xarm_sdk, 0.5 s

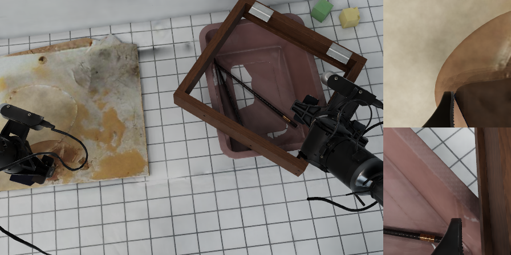R 344 -280 117, 43 -39 -81, -67 -74 1, 67. L 370 317 48, 9 -11 -99, -54 -84 5, 76. Camera 96 36 953, 31 -5 -95, -17 -99 0
right.set_servo_cartesian([344.0, -280.3, 116.9, 179.4, -35.5, -41.9])
right.set_gripper_position(570)
left.set_servo_cartesian([369.5, 316.8, 48.0, 177.3, -7.6, -32.3])
left.set_gripper_position(648)

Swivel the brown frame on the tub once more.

right.set_servo_cartesian([345.5, -279.6, 119.8, 180.1, -35.7, -42.2])
right.set_gripper_position(580)
left.set_servo_cartesian([366.9, 315.6, 40.9, 177.3, -7.6, -32.8])
left.set_gripper_position(559)
